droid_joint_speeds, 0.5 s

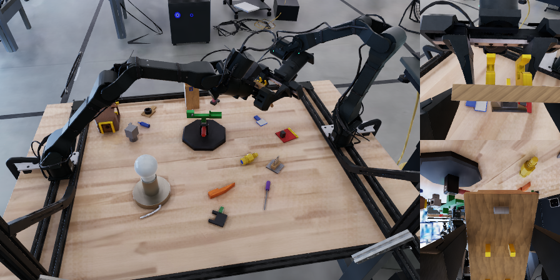R joints -56 84 50 -52 -60 97, 118 -206 159, -43 75 -50, -87 -50 0, 60. L joints 4 136 121 -17 -22 -15, 106 -186 186, 42 -76 -49, -87 -49 2, 79. Camera -659 95 726, 72 -11 -69, -15 -99 0

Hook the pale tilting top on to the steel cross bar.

[0.00, 0.00, 0.00, 0.00, 0.00, 0.00, 0.77, 0.01, 0.07, 0.10, -0.03, 0.01, -0.01, 0.52]
